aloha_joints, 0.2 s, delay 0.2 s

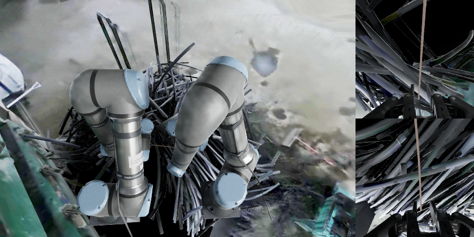R joints -34 -115 -149 -16 78 -17, 308 -135 102, 7 -26 -96, 95 -26 14, 27. L joints -94 -128 -147 15 116 93, 369 205 105, 19 42 -89, -98 13 -15, 28. Camera -129 -45 1164, 52 -3 -86, -5 -100 1
[-1.639, -2.237, -2.559, 0.263, 2.016, 1.631, 0.31, -0.601, -2.002, -2.607, -0.283, 1.363, -0.302, 0.31]

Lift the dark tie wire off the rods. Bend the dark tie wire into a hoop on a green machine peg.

[-1.636, -2.266, -2.552, 0.287, 2.022, 1.645, 0.31, -0.605, -2.032, -2.602, -0.264, 1.365, -0.315, 0.31]
